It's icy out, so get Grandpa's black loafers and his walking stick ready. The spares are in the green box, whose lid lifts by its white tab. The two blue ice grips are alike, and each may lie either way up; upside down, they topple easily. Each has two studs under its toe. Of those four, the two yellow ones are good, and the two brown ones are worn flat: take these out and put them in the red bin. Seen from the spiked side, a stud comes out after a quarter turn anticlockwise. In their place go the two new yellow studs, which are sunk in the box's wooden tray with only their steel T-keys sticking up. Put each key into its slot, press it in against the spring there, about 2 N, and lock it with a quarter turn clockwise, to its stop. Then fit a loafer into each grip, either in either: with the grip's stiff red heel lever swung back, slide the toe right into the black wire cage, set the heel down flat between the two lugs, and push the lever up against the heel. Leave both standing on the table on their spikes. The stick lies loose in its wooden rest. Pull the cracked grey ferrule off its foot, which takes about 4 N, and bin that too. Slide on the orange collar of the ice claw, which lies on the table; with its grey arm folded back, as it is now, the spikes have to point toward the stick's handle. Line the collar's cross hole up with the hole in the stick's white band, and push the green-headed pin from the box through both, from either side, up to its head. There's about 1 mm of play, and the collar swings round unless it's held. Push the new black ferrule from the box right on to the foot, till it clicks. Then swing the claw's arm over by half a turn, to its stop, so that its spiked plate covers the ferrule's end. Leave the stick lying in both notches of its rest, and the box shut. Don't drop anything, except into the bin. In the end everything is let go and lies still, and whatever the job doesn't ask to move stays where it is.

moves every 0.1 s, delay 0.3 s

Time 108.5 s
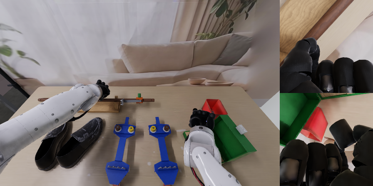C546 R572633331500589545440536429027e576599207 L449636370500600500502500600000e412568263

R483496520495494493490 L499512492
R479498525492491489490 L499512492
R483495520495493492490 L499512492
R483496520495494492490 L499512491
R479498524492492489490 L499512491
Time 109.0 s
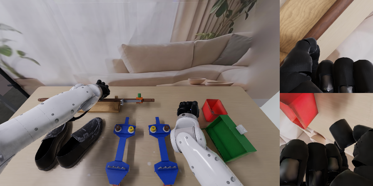C546 R562633342511594532458534416027e575598221 L449636370500600500502500600000e412568263

R483495519495493493490 L499512492
R484495520495493492490 L499512492
R480498524492491488490 L499512492
R483495520495494492490 L499512492
R484499519495494493490 L499512492
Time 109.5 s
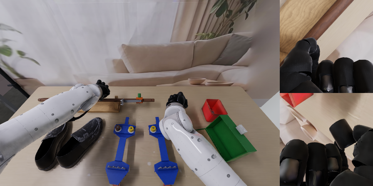C546 R555633350520595524470530409027e571596234 L449636370500600500502500600000e412568263

R480505523492492490490 L499512492
R482501521495494492490 L499512492
R484503518497495494490 L499512492
R484508516496495494490 L499512492
R482507515496495494490 L499512492
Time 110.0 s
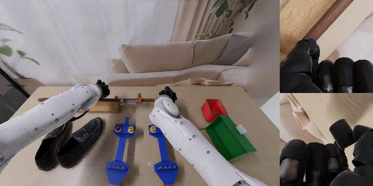C546 R545634360533593515487521403027e563591247 L449636370500600500502500600000e412568263

R487505514497496495490 L499512492
R491503510498498496490 L499512492
R491500505 L499512492
R490498503 L499512492
R490497503 L499512492
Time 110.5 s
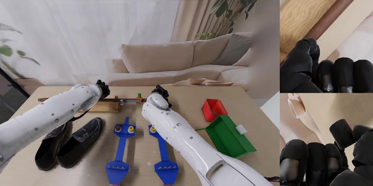C546 R539639366540591511494515401027e556586255 L449636370500600500502500600000e412568263

R491497503 L499512492
R491497502 L499512492
R492497502 L499512492
R492497502 L499512492
R493496502 L499512492
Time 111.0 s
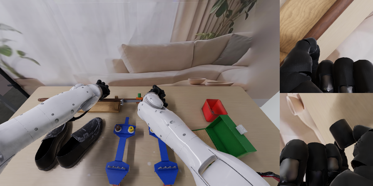C546 R535639367540591511494515401027e552584257 L449636370500600500502500600000e412568263

R494496502 L499512492
R494496502 L499512491
R494496502 L499512492
R494496502 L499512492
R494497502 L499512492
R496498501 L499512492
L499512491
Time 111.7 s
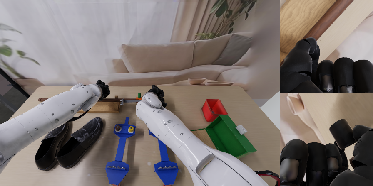C546 R534639367541591511494515401027e550584257 L449636370500600500502500600000e412568263

L499512491
R502500501 L499512492
R502500500 L499512492
L499512492
L499512492
L499512492
L499512492
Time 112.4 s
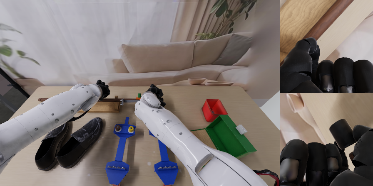C546 R532638367541591512495515401027e550583257 L449636370500600500502500600000e412568263

R498500500 L499512492
R495500501 L499512492
R492499501 L499512492
R491499501 L499512492
R492499500 L499512492
R492499500 L499512492
R492499501 L499512492
R491499501 L499512492
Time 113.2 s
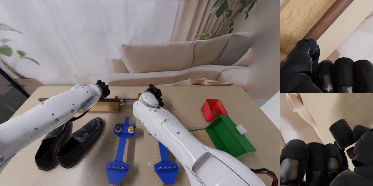C546 R530639367540591511495515401027e548583258 L449636370500600500502500600000e412568263

R494499501 L499512492
R493499500 L499512492
R491499500 L499512492
R491499500 L499512492
R491499500 L499512491
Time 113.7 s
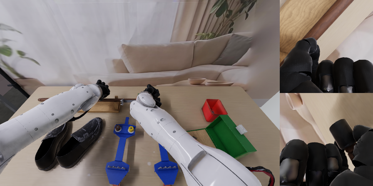C546 R527638367541591511494515401027e545582259 L449636370500600500502500600000e412568263

R491500500 L499512491
R491500500 L499512492
R490500500 L499512492
R490500500 L499512492
R491500500 L499512492
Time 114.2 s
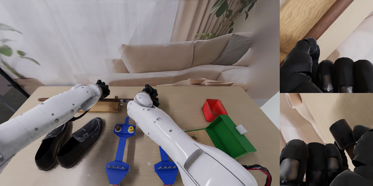C546 R524638368541591512494515401027e543580259 L449636370500600500502500600000e412568263

R491500500 L499512492
R491500500 L499512492
R500500500 L499512492
R500500500500500500490 L499512491
L499512491
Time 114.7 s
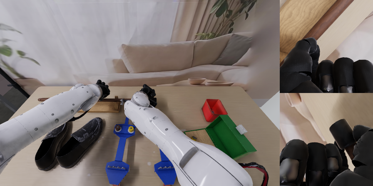C546 R522638368541590511494515401027e541579260 L449636370500600500502500600000e412568263

L500512491
L500512491
L500512491
R499500500500500500516 L499512491
R499500500500500500516 L499512491
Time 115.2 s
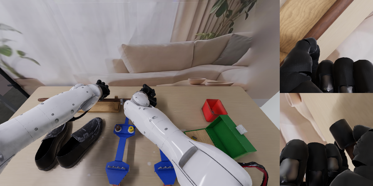C546 R522638368541591511494515401027e540579260 L449636370500600500502500600000e412568263

R500500500500500500514 L500512491
L500512492
L499512492
L499512491
L499512491
L500512491
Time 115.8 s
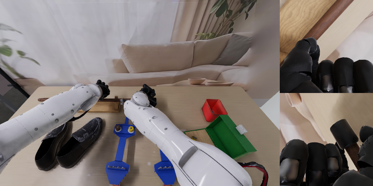C546 R522638368541590511494515401038e542580260 L449636370500600500502500600000e412568263

L500512491
L499512491
L499512491
L500512491
L500512492
L499512492
L499512491
R495488498500499502500 L499512491
R491476497500499505500 L499512491
R495479499502498512500 L499512492
R503490501503497517500 L499512492
R512499500502497518500 L499512491
R511498500502496518500 L499512491
R511497500502496518505 L499512492
R512498500502497518505 L499512492
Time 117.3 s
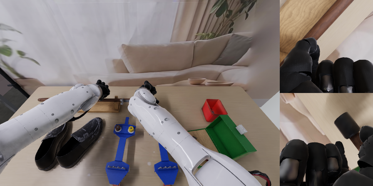C546 R520633367520597514496516401038e550585255 L449636370500600500502500600000e412568263

R512498501502497518505 L499512491
R512498501502497518500 L499512491
R513498501502497518500 L500512492
R513499501502497517500 L499512492
R513500501502497517500 L499512491
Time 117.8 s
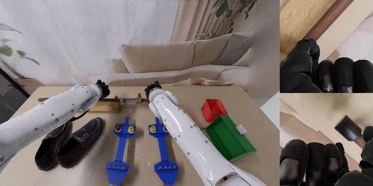C546 R523632366489598518498518402043e560590248 L449636370500600500502500600000e412568263

R513500501502497518500 L499512491
R511501501501499510500 L499512492
R509502501 L499512492
L499512491
L499512491
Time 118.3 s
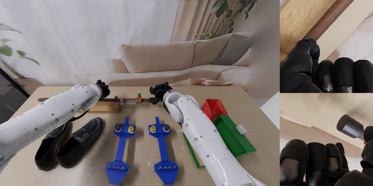C546 R528632366458589520498521402044e566593244 L449636370500600500502500600000e412568263

L499512492
L499512492
L499512492
L499512491
R498505502 L499512491
R496509503 L499512492
R494511502 L499512492
R495509501 L499512492
R496508501 L499512491
R497505501 L499512492
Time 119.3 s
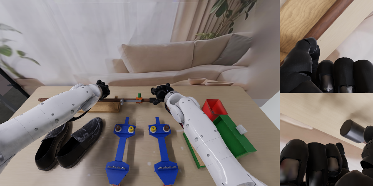C546 R527634367458589520498521402044e566592244 L449636370500600500502500600000e412568263

R496505501 L499512492
R495505501 L499512492
R494507501 L499512492
R496504501499500500460 L499512492
R498501500499500500460 L499512491
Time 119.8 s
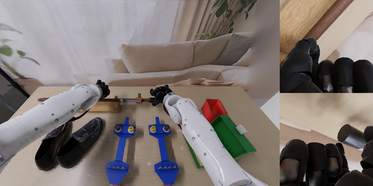C546 R526637368458589520498521402044e565592245 L449636370500600500502500600000e412568263

R499500500500500500476 L499512491
R499500500500500500476 L499512492
R499500500500500500476 L499512492
L499512491
L499512491
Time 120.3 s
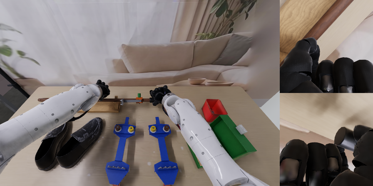C546 R526638368458589519498521402027e564592246 L449636370500600500502500600000e412568263

L499512492
L499512492
L499512491
L499512491
L499512492
L499512492
R498500500 L499512492
R496500500 L499512491
R495500500 L499512491
R494500499 L499512492
R493500499 L499512492
R491500499 L499512492
R491500498 L499512491
R500500500500500500490 L500512491
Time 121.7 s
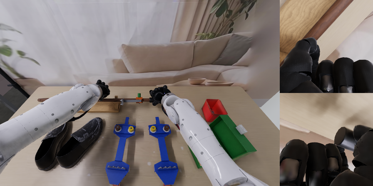C546 R525638369459589520497521402027e563592246 L449636370500600500502500600000e412568263

L500512491
L500512491
L500512491
L500501496499500500500
L500491501500500501500
L501476501501500500500
L502462501503500500500
L510452497509500500500
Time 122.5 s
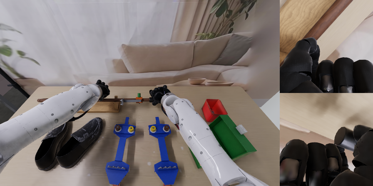C546 R525638369459589520497521402027e563592246 L449636369499600499502501600000e411567263

L518448493515500499500
L528463486518502499515
L532482482518502500515
L524498484510502500511
L524503485511501499518
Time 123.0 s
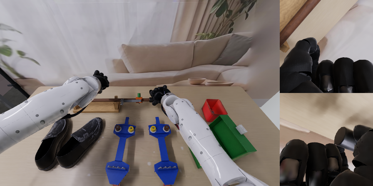C546 R525638369459589520497521402027e563592246 L454613368499598519501481598002e405565260

L527500486517500499517
L527507484510502499509
L526509484510502500519
L525504487515500500518
L525511485510501499508
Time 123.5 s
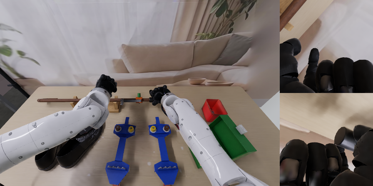C546 R525638369459589520497521402027e563592246 L465612362500591540501460591027e405570256

L515516490506501500500e514521489
L509516495506500500500e514521487
L507519494505499499500
L505514496504500500500
L505511497503500500500
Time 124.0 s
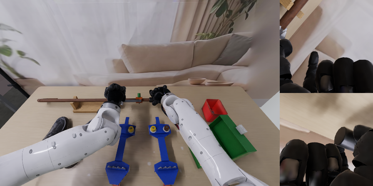C546 R525638369459589520497521402027e563592246 L475616356501581558502442581044e411578252

L504509497503500500500e511515487
L504508497503500500500e511517485
L502510496502499499500
L502509497503500500500
L503506498
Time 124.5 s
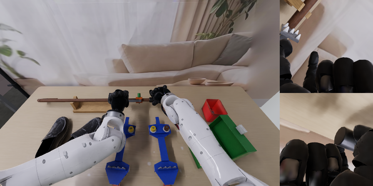C546 R525638369459589520497521402027e563592246 L478621355501577564502436577044e416584249

L501504498e506508491
Le505507492
L499502499
hold
hold
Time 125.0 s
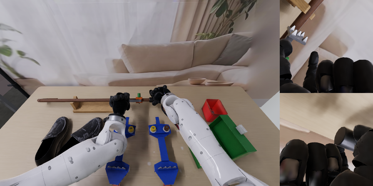C546 R525638369459589520497521402027e563592246 L479623354501576566502434576044e419588246

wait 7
L500507506499499501500
L500513510497498501500
L500513511496497501500
L500509510497498501500e515506500
L500507508498498501500e514506497
L497508505
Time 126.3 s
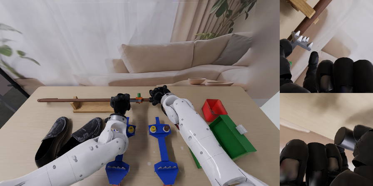C546 R525638369459589520497521402027e563592246 L479627356499577564501436577044e422589245

L498507505
L499506505
L499505505
L499505505499499500500
L499502504499499500495e507503497
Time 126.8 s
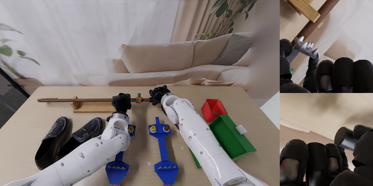C546 R525638369459589520497521402027e563592246 L479631360497579562501438579044e428591246

L500499502500500500495e505503496
L498501500500499499489
L499501500500500500489
L500500500500500500489
L500500500500500500489
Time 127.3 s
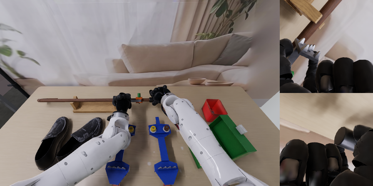C546 R525638369459589520497521402027e563592246 L479632361496579561500439579039e430591245

L499500500500500500489
L499500500500500500495
L500500500500500500495
L500500500500500500495
L500500500500500500505
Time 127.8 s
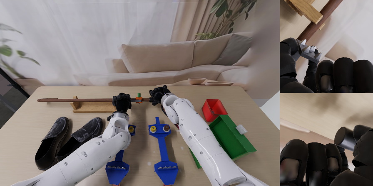C546 R525638369459589520497521402027e563592246 L479632361496579561500439579032e430591245

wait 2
L504491489502498497500
L509482479505497494500
L517479474507498493500
L520481475507499494500
L526484477507500496500e517513477
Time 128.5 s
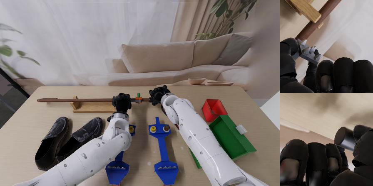C546 R525638369459589520497521402027e563592246 L480628357498577564496436577032e431593243

L530486480507501497500e524514476
L532491483505501497500
L533492487505502499500
L534495491504503500505
L530498495503503500500e528505490
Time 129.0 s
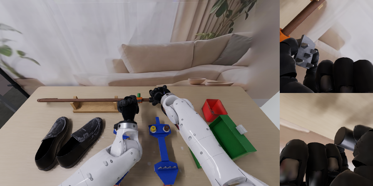C546 R525638369459589520497521402027e563592246 L492620347502568573491427568030e436597235

L526498498503503501500e528504488
L513500498
L511500500
L513500501501502500500
L514500501e516501494
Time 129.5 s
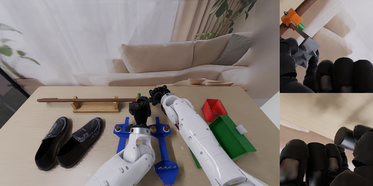C546 R525638369459589520497521402027e563592246 L504618345505564577494424564029e446599231

L511500501501502501500e517501492
L509500500
L509500500
L510500501501502501505
L511499501
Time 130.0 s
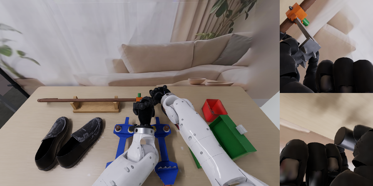C546 R525638369459589520497521402027e563592246 L508619345506563577496423564029e451599230

L508498500e513500493
L505498500e511501492
L502498499
L503498499
L503498499
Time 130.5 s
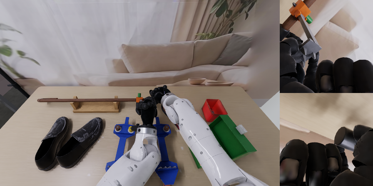C546 R525638369459589520497521402027e563592246 L511619345506563577498423563029e455598230

L503498500
L503498500
L503498500
L503498499
R499500500500500500530 L503498499500501500520
R500500500500500500530 L503498500500501500520
R500500500500500500523 L501498500500500500511
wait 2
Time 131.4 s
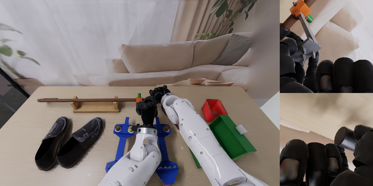C546 R525638369459589520497521402049e563592246 L512619345507563577498422563041e456598229

hold
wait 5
R506484497 L497485489499500500500
R513469493 L494469478498500500500
R513455494504498498500 L487455487494500499500
R506451494507496495500 L481450502489500500500
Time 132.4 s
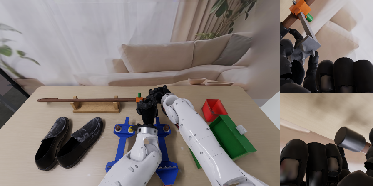C546 R525637368459589519497520402051e564592245 L511617344506564576499424564042e454599228

R498448494510494493500 L468449515487500500495
R494448494511493492500 L460456520485500500495
R492457494510493493500 L458472521487499501489
R492465494508494494500 L462484520490499501489
R493470493507495494500 L464494519489499501495
